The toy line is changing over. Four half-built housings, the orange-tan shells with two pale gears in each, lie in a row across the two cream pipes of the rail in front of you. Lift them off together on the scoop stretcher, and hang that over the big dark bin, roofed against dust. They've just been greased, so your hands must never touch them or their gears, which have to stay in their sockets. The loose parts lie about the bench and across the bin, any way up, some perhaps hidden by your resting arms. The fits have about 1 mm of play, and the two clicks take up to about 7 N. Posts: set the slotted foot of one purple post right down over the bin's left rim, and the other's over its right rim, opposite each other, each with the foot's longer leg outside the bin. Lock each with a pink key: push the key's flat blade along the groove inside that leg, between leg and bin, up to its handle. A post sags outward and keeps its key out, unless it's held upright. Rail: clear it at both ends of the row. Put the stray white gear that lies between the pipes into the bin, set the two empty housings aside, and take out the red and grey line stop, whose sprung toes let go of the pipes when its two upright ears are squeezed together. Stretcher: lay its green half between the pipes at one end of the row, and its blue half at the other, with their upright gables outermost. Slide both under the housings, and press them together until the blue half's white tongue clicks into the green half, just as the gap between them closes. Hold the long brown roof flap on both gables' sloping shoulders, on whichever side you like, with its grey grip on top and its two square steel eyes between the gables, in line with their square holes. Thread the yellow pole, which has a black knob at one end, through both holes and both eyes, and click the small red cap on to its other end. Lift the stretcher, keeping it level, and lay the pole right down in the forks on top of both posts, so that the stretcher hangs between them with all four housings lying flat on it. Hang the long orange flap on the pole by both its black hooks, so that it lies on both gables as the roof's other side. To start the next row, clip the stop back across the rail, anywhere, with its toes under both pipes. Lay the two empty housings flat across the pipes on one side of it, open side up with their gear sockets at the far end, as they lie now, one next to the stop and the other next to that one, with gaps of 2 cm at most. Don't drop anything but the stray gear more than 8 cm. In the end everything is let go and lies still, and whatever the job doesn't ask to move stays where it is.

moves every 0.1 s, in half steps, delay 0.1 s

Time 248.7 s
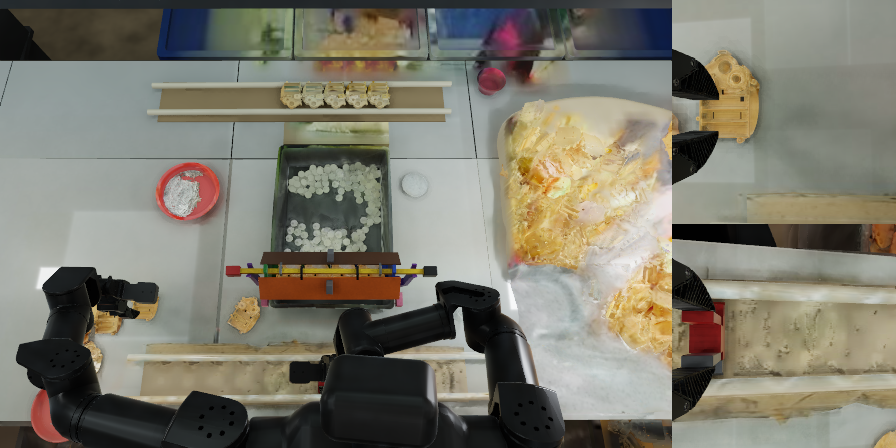C569 R489835265474597500500500600048e573747287 L358832313501600500497500400028e385715255

hold
hold
hold
L500506500
L500510500
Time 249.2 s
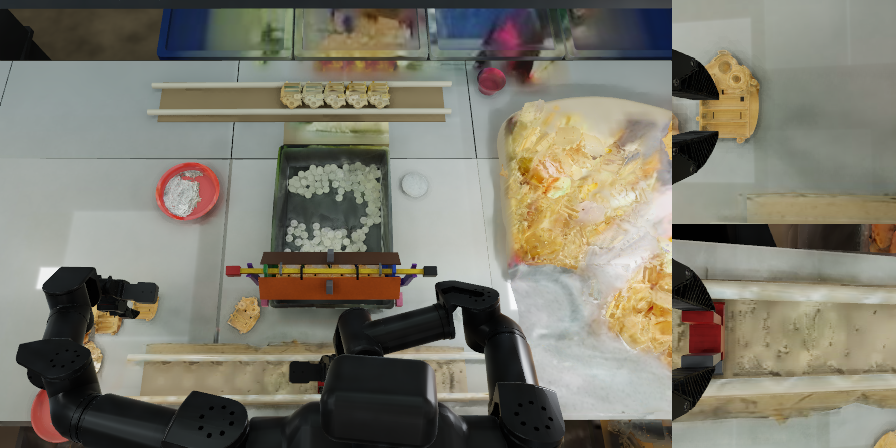C569 R489835265474597500500500600048e573747287 L357832313501600500497500400028e385715255

L500512500
L502512500
L502512500
L504512500
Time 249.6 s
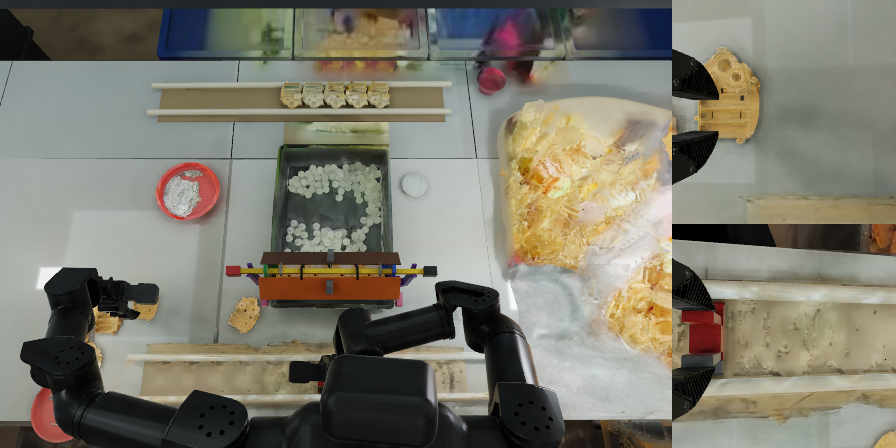C569 R489835265474597500500500600048e573747287 L357834313501600500497500400028e386716256

L504512502
L502512502502500500500
L502510500
L502510498
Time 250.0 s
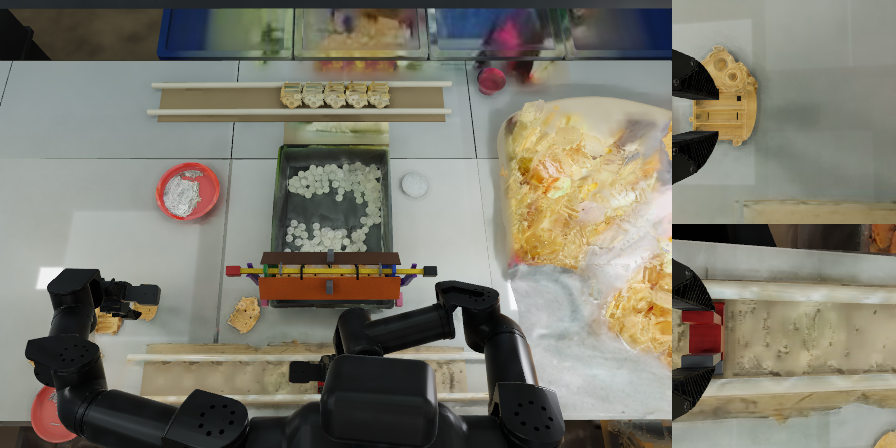C569 R489835265474597500500500600048e573747287 L357836313501600501497501400028e387717257

L502508500
L502510502
L502510502
L504512502
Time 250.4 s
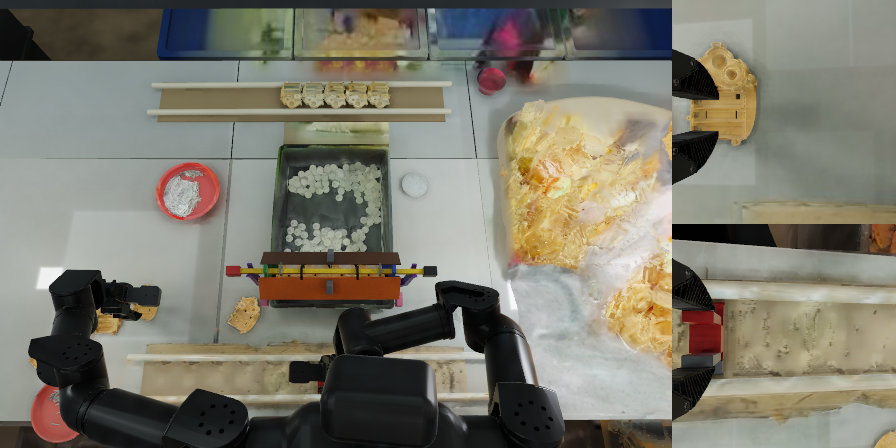C569 R489835265474597500500500600048e573747287 L357838313501600501497501400028e387719257

L504512500
L502512500
L502512500
L502512502
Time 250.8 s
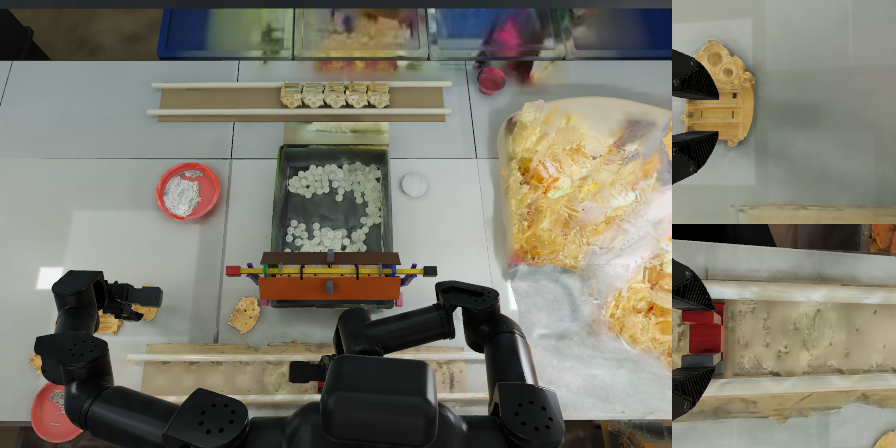C569 R489835265474597500500500600048e573747287 L357840313501600501497501400028e388720259

L504512502
L502510502
L502510500
L502512500
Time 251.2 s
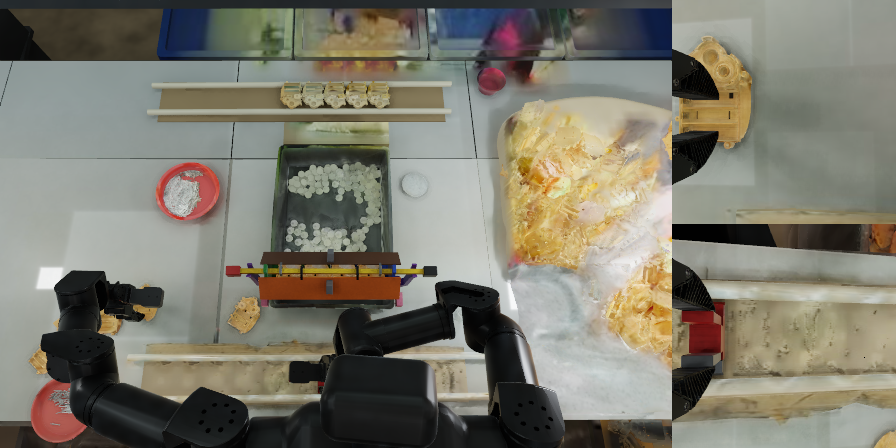C569 R489835265474597500500500600048e573747287 L357842313501600501497501400028e390722260

L502512500
L502508502
hold
hold
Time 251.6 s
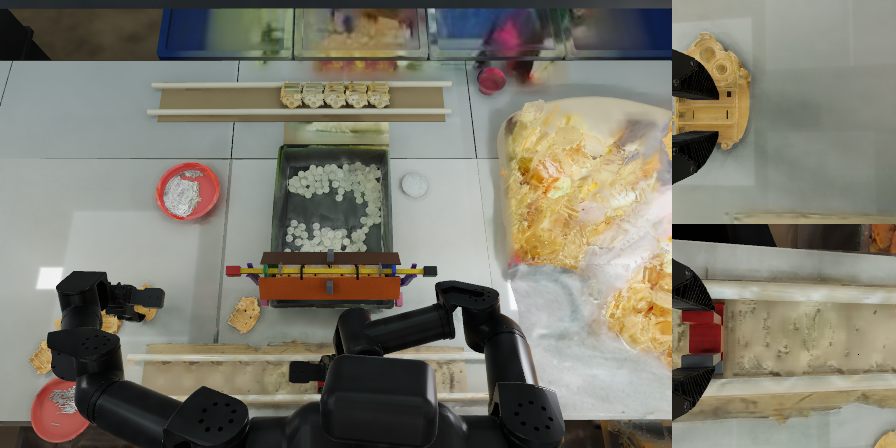C569 R489835265474597500500500600048e573747287 L357844313501600501497501400028e391724261

L504500502
L504500502
hold
hold
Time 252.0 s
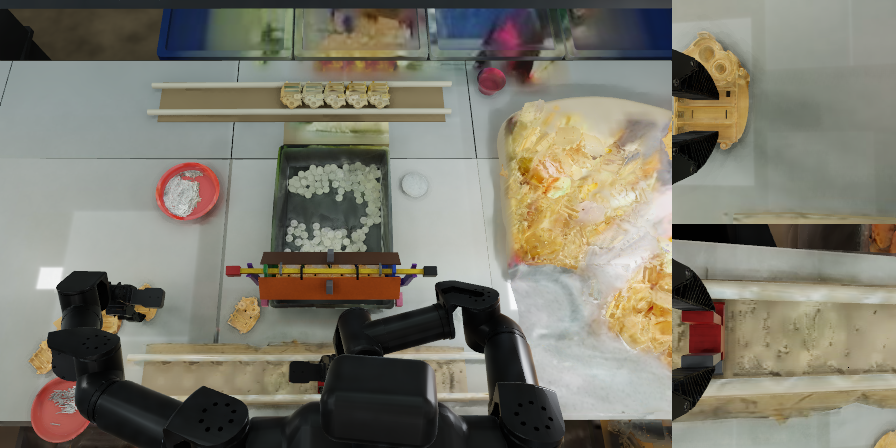C569 R489835265474597500500500600048e573747287 L357844313501600501497501400028e391724261

hold
R498500500500500500532 L502500500500500500472
R498500500500500500532 L500500500500500500472
R498500500500500502528 L498500500500498500481
R496498498500500502512 L498498498500498500485
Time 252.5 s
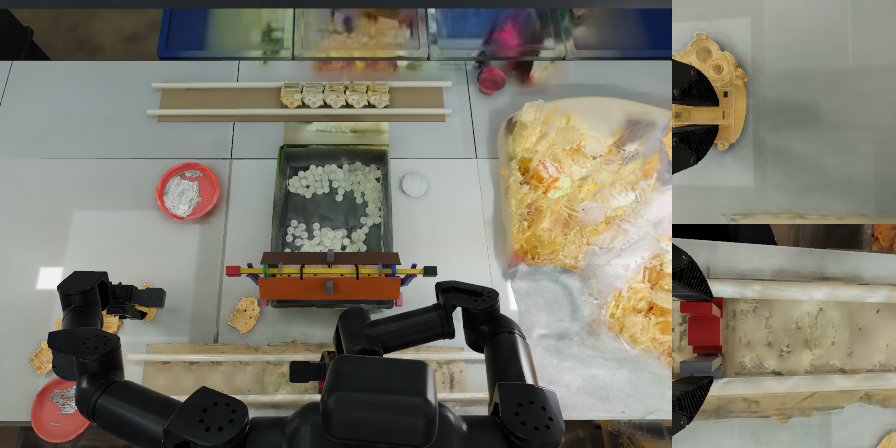C569 R489836266474597500500500600071e573747287 L358844313501600501497501400016e391724261

L500500500500500500485
L500500500500500500485
hold
hold
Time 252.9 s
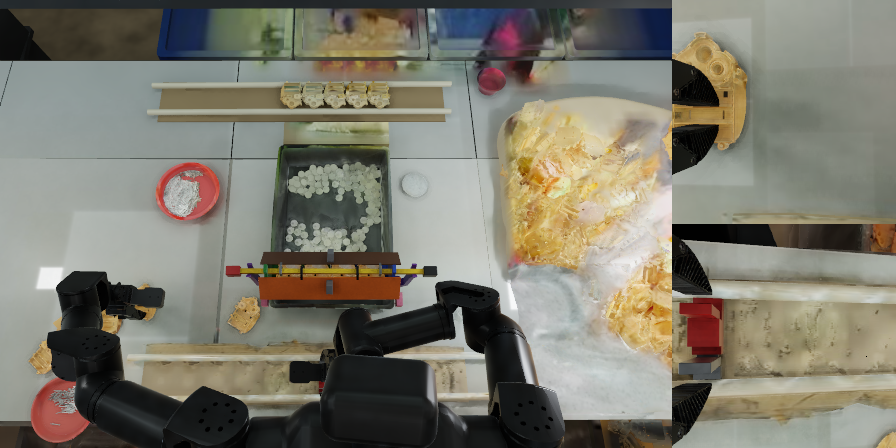C569 R489836265474597500500500600078e573747287 L357844313501600501498501400016e390724261

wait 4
L502476500
L502452498
R506480502 L524446491508498496490
R514460501 L549456483512494493490
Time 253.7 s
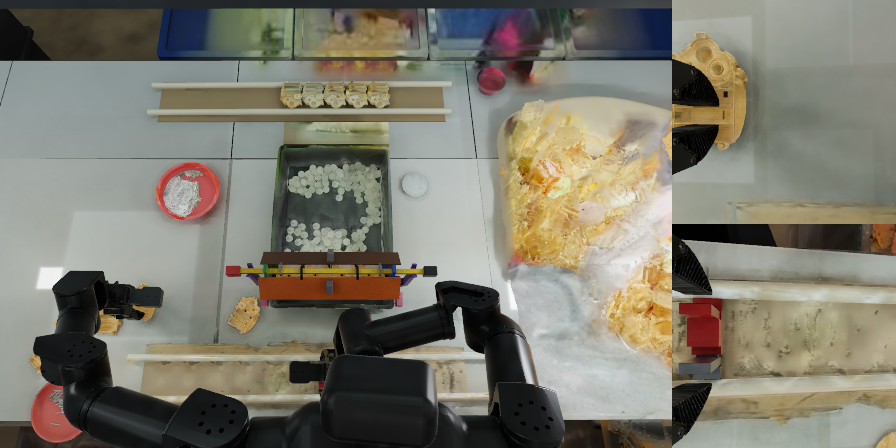C569 R489835265474597500500500600078e574747287 L358839312501600502498502400016e387718257

R512464505 L551472483510496493490
R525472515498506502500 L555480485510496493490
R539474518494512504500 L561484479512494493490
R549472525494514504500 L568486470512492491490
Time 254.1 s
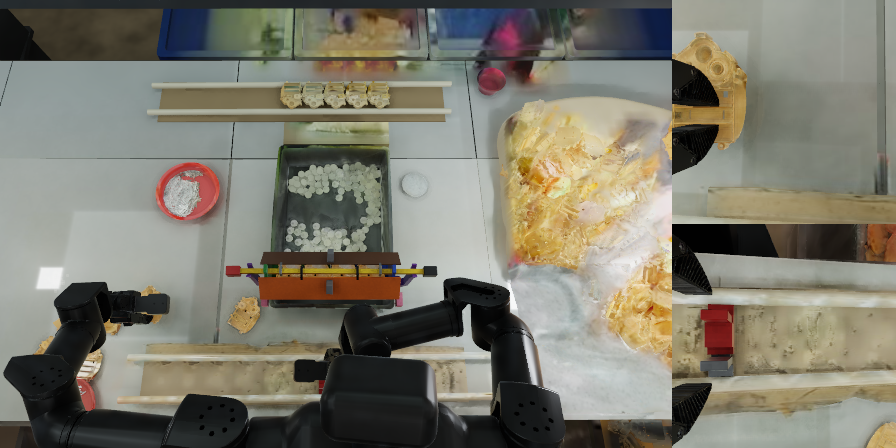C569 R493828266473596499503502600078e579745288 L368833309505599509503509400016e382709246

R529480514496508502500 L545494476506496494490
R535482520498508504500 L545496476504496494490
R551480525494512506500 L555492473506492496490
R568478534494516506500 L568492464506492494490
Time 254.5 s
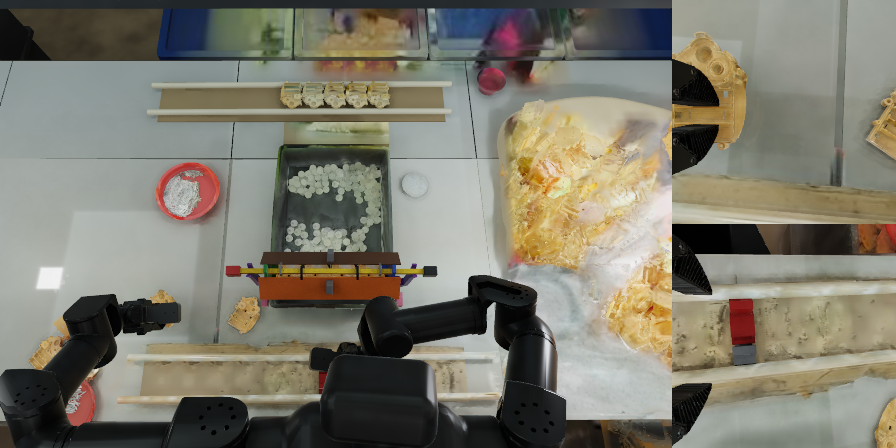C569 R501824269470595497509506599078e590742287 L378831304508598516508515401016e380704239

R541484524498512504500 L547494475502496494490
R541484522500510506500 L543496476502494496490
R551480523498510508500 L551494473502490498490
R570478532498512506500e585448471 L572494464502492494490
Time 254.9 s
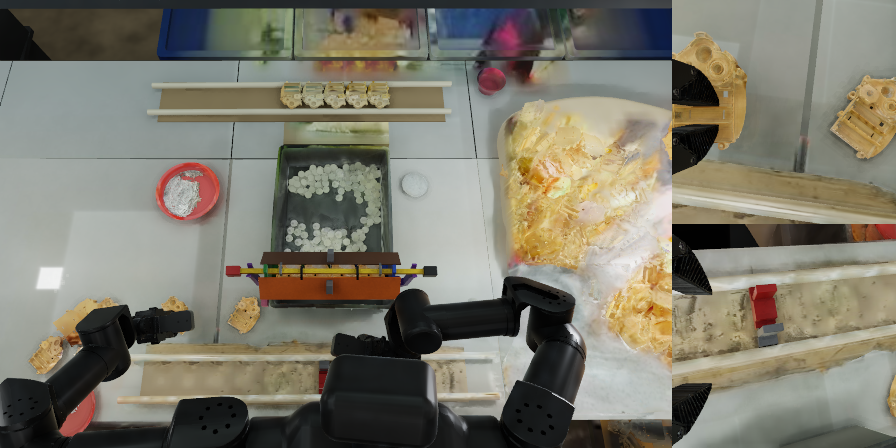C569 R510821273465594497517509598078e605736284 L389830300510598519514517403016e379700234

R541484522500508504500e549464485 L547496477
R543486522500504504500 L543498476500496498490
R553482521500504506500 L551496473500492500490
R570478534502508504500 L572496466498492496490
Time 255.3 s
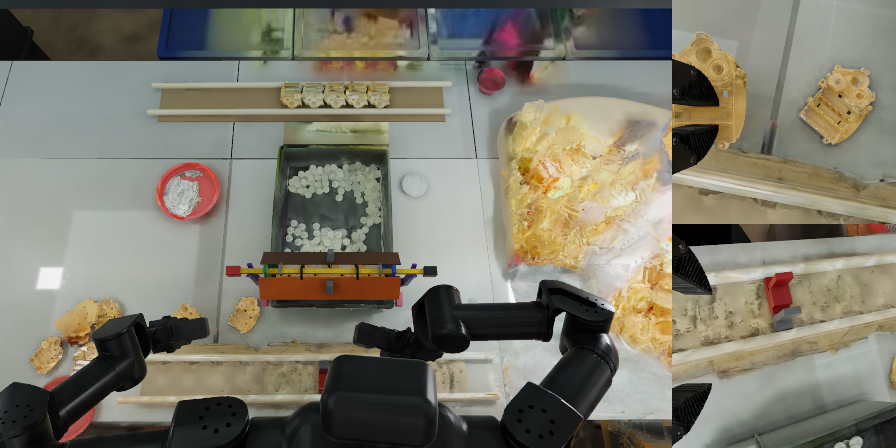C569 R520817278461592499521511597078e617728279 L399829295511597520519518404016e379698232

R541486518 L545496478
R541486520502504502500 L543498478498498500490
R553480521502502504500 L553498473498496502490
R570478530504502504500 L576498464496496498490
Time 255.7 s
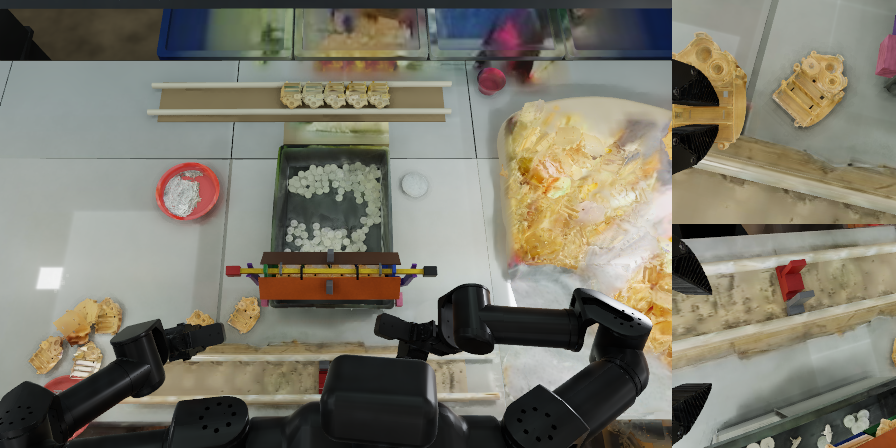C569 R530813282458591500524511597078e627721271 L409828290510598520523517404016e379698231

R543486520 L551500479
R543486518504500500500 L547500479496500500490
R553480521504498502500 L553500473494498502490
R568478530506500500500 L576500468494500500490
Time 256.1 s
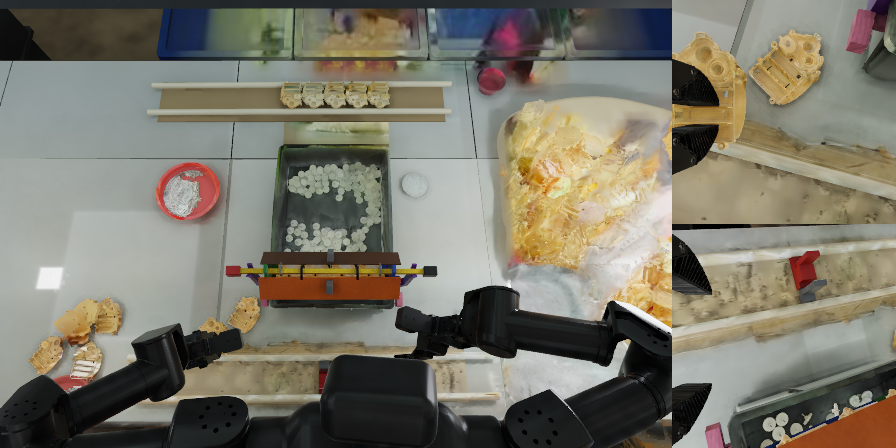C569 R540810287456590502523509597078e635714263 L419828285509598517525514404016e379700233

R543488520 L547500481
R541486518504498498500 L549500481496502500490
R553482521504492498500 L555502475494500504490
R568478530506494496500 L577502472494504502490
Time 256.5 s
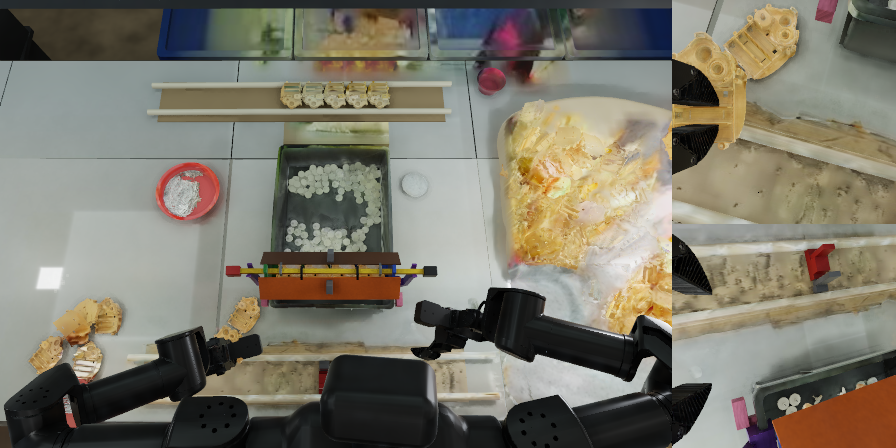C569 R550806291457590504520505598078e639708254 L429828279507599513526511404016e380705239

R543486520 L549500485
R545486522502496496500 L545502488496506500490
R555482525502490492500 L553504479494506504490
R570480534505492490500 L575504474494508502490
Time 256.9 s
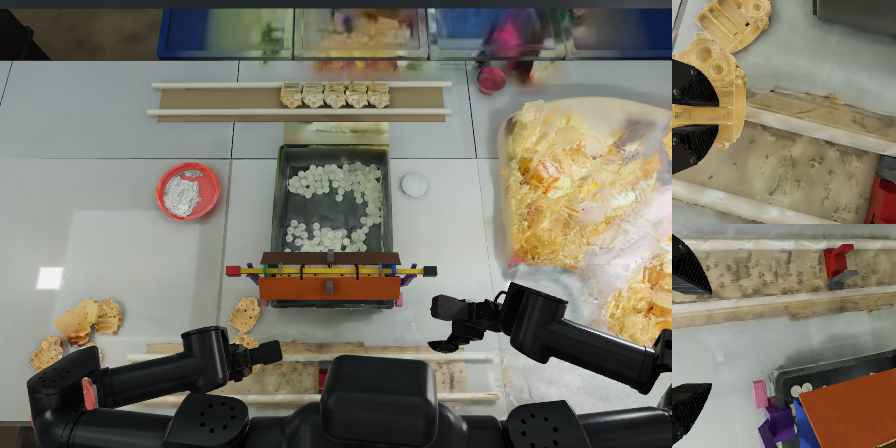C569 R560803294459591503515503599078e642703247 L440829274505599509523508403016e383713247

R541486524504496496500 L547502485498506502490
R541486522502496494500 L545504486498508502490
R551482525501490488500 L555506477496510504490
R562478533503490486500 L575508472494512502490
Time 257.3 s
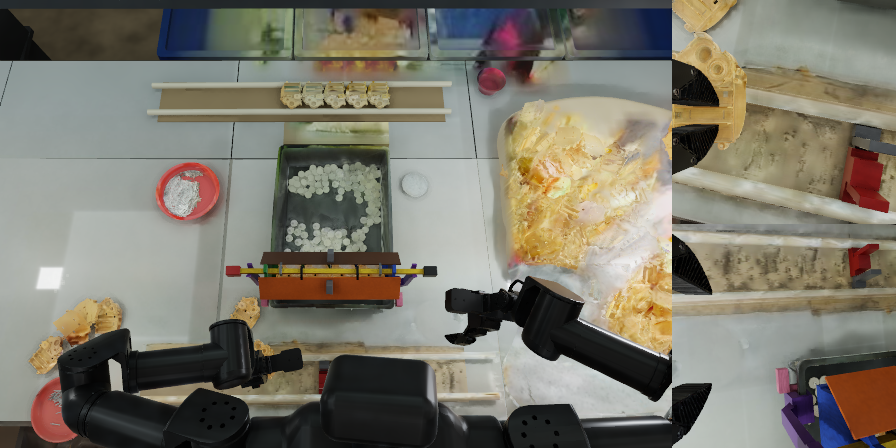C569 R569800299464593502509502600078e643701243 L451830270503600506518506402016e388722256

R537486522502494492500 L543506486496506502490
R531490518502496494500 L541508486498508500490
R531490516502494492500 L541508484498510504490e544534542
R533488518502494492500 L553508477496512500490e551534547
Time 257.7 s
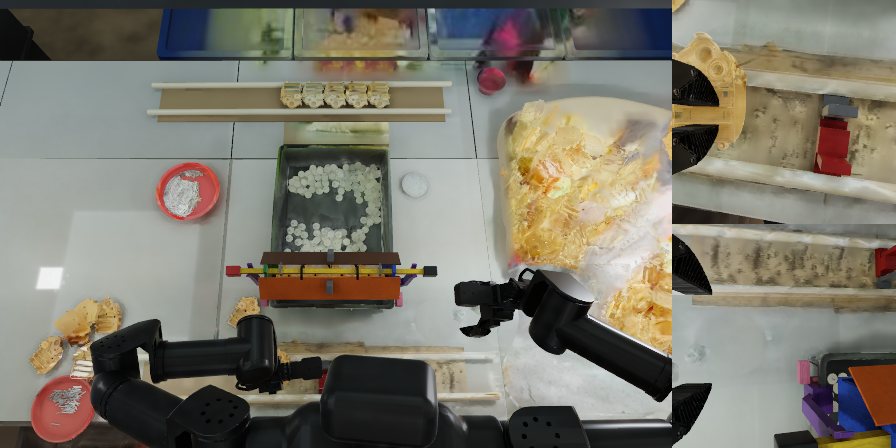C569 R577797302470595500503500600078e643700242 L461831265501600503511503401016e396733262

R527490515500496494500 L536508492498510502490
R519494511 L518504495
R508496508 L520504493500504500490
R504498504 L518504495500504502490e524498533
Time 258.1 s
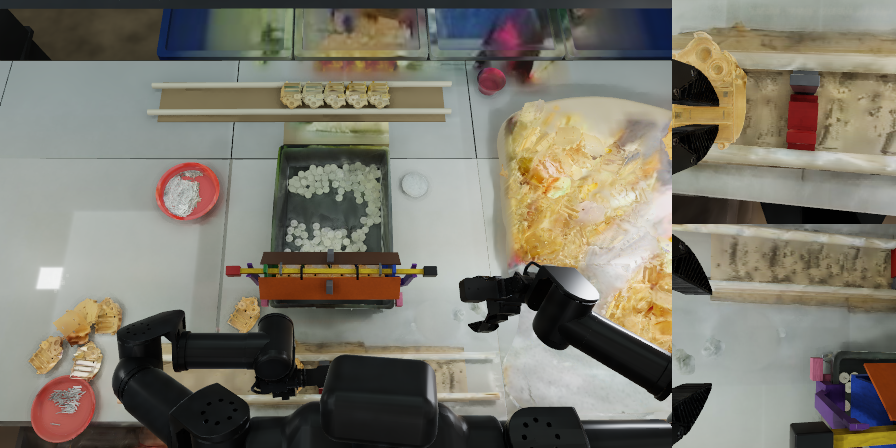C569 R581796304473596500500500600078e643700242 L467832263500600502505501400016e404738269

R504500504 L522504491498504500490e526494541
R504500502 L512506501502504502490
L508504498
L510504493498504500490e517492527
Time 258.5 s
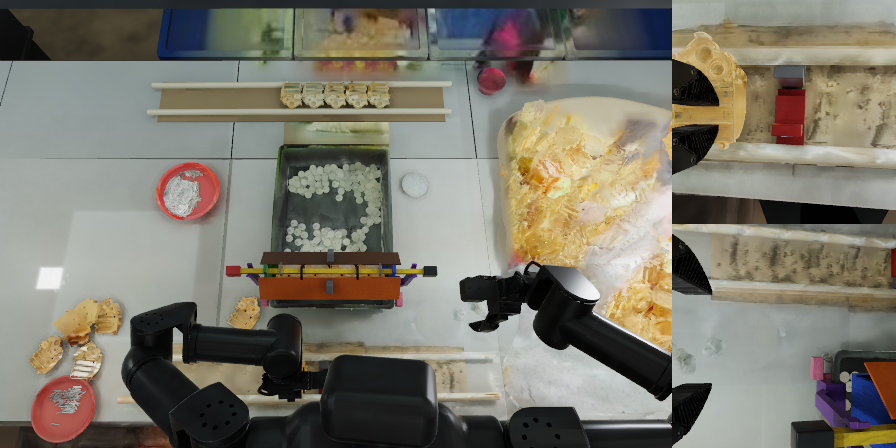C569 R581796304473596500500500600078e643700242 L471833261500600502503502400016e408738274

L510504495e518484535
L508502502
L508502500502504502490
L506502500e515490523
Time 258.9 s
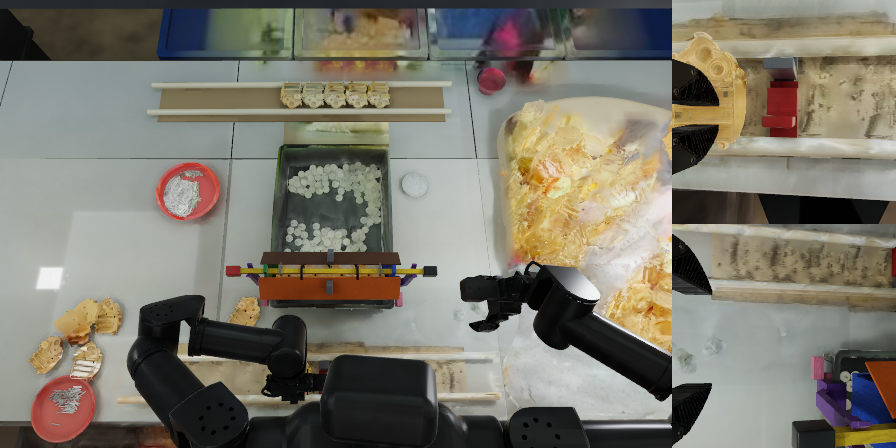C569 R582796304473596500500500600078e643700242 L473833260500600501501501400016e410737278

Le509486522
L496502504
hold
hold
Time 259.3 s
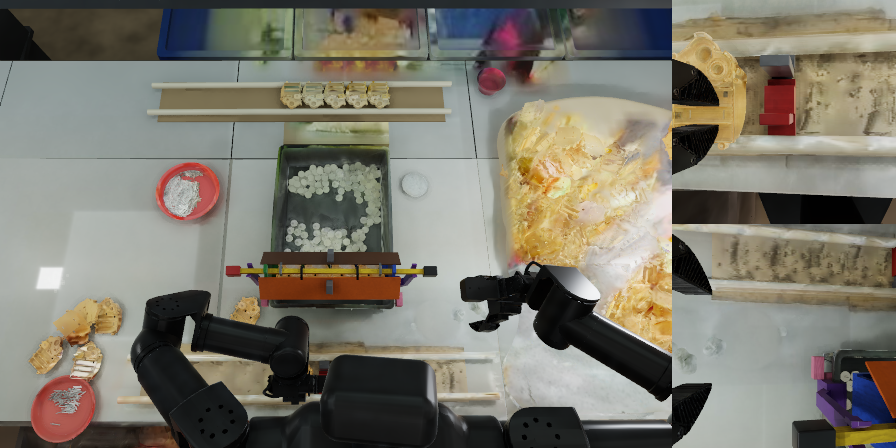C569 R582796304473596500500500600078e643700242 L473833260499600501500501400016e412736281

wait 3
L504508502
L506514502
L504516498
L502510494e509490518
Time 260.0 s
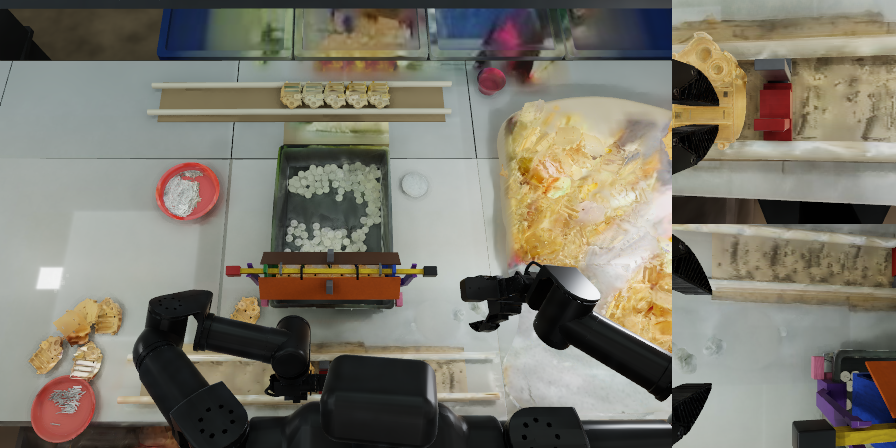C569 R582796304473596500500500600078e643700242 L474835261499600502500502400016e413736281

L502508494e511486521
L500508502
L500510502
L502510500
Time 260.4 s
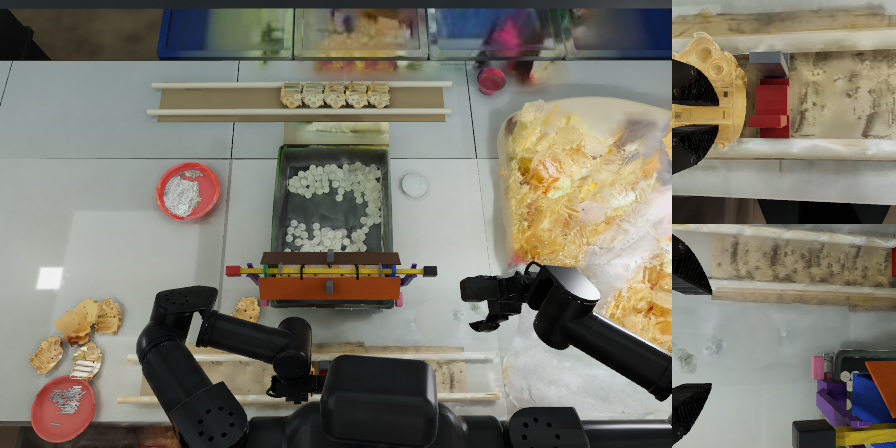C569 R582796304473596500500500600078e643700242 L474837260499600502500502400016e415735283

L502512498
L502508496
L500502496e506494508
L500502496e504494508
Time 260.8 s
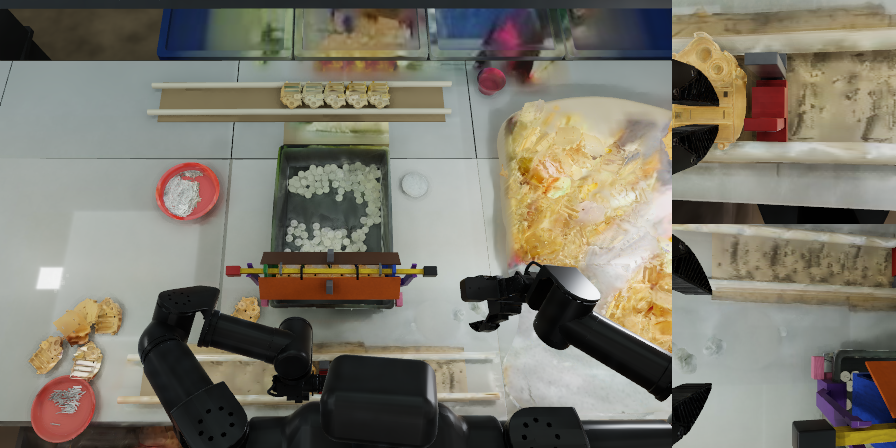C569 R582796304473596500500500600078e643700242 L475838261500600502500502400016e416736284

hold
hold
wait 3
L498498498498500500514
L498496498498500500508
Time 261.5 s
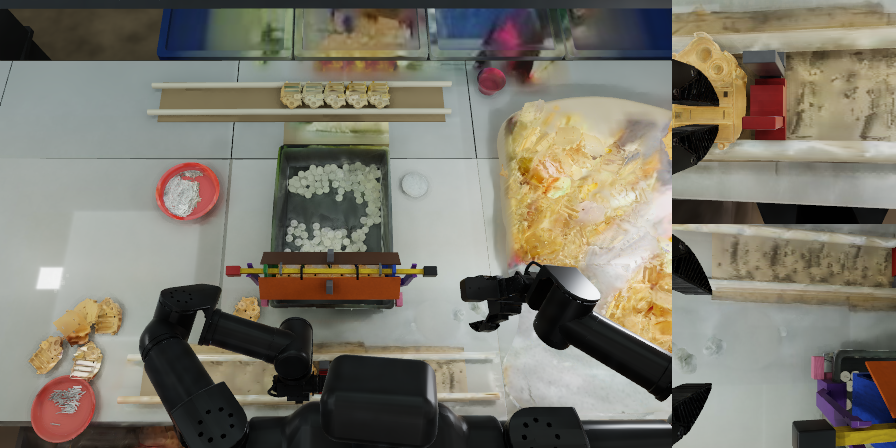C569 R582796304473596500500500600078e643700242 L475838260500600501500501400016e417735285

L498498500500500500506
hold
L490478501
L482456503
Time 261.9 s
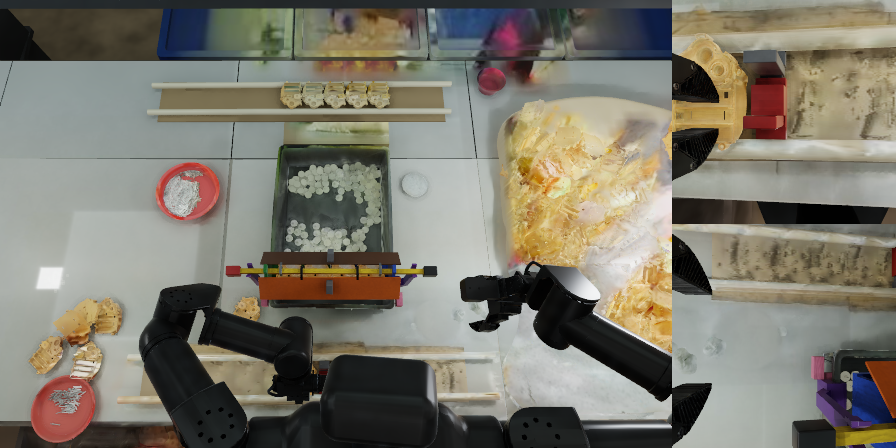C569 R582796304473596500500500600078e643700242 L475837260499600501500501400023e416734285

L467462526500508500500
L457476548500514500500e467434514
L454486547502512502500e473436514
L454492547502514500500
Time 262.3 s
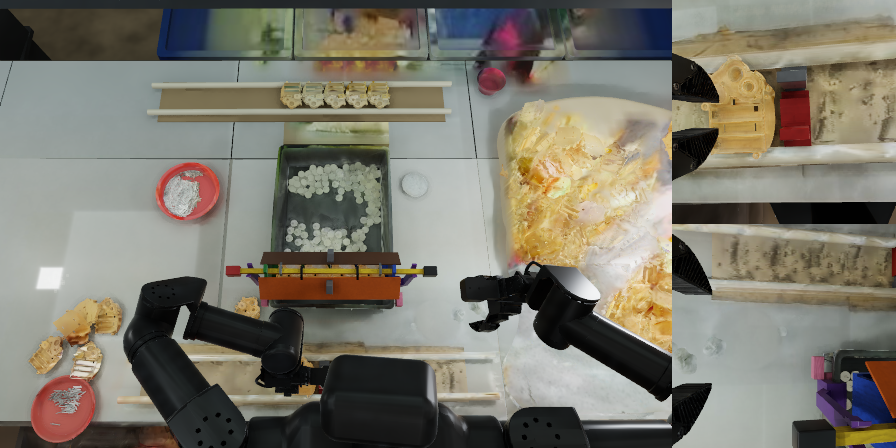C569 R582796304473596500500500600078e643700242 L468832265499600500494500400023e410725286

L450498547500516500500
L445498553500516502500
L464498532500510500500
L460498534500510500500
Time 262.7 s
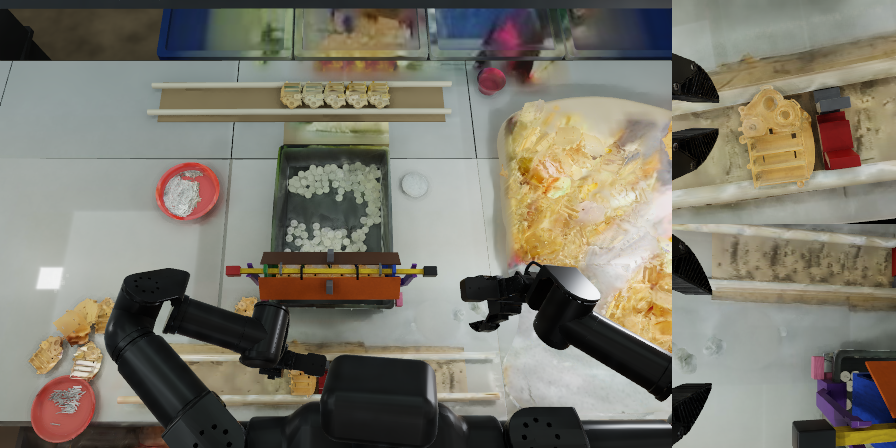C569 R582796304473596500500500600078e643700242 L459832275500600500483500402023e406713287

L454498541498514500500
L441498557502516502500
L460500538502510502500
L458500534500508502500
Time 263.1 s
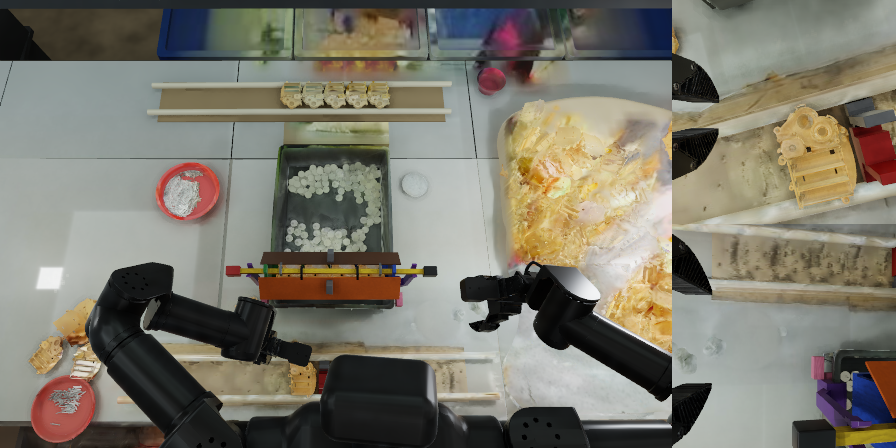C569 R582796304474596500500500600078e643700242 L451831283500600500473500404023e403703287

L456500542500514500500
L441500557502516502500
L458500536500510502500
L460500536500508502500
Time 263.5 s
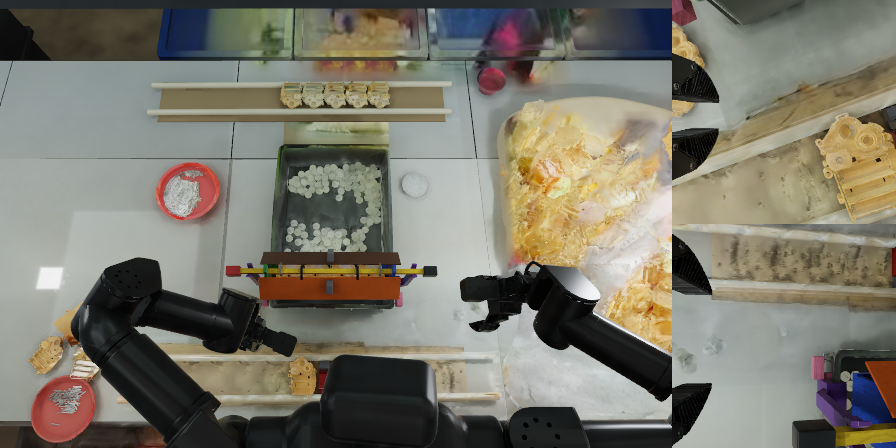C569 R582796304474596500500500600078e643700242 L443832292500600500464500407023e401696286

L464500536500512500500
L458500542500512502500
L466500532500508502500e485496485
L479500521e481506481
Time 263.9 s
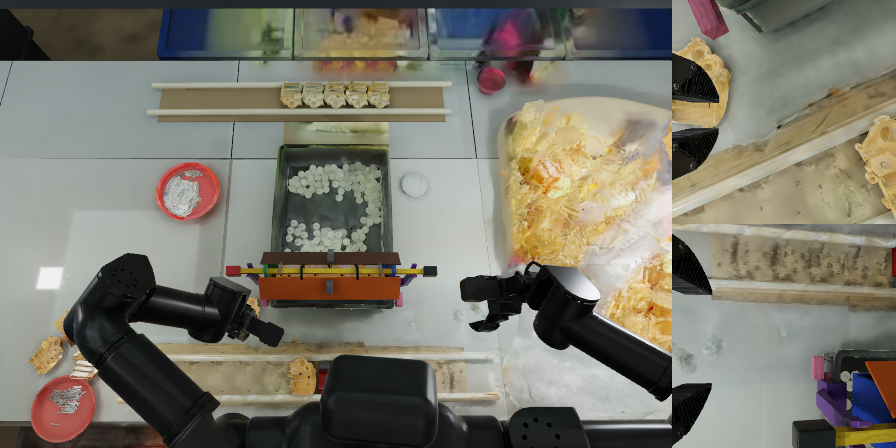C569 R582796304474596500500500600078e643700242 L436832298500600500456500410023e401692285

L487500513500502498500
L491500515500506498500
L483500517
L487500513500504500500e487508485
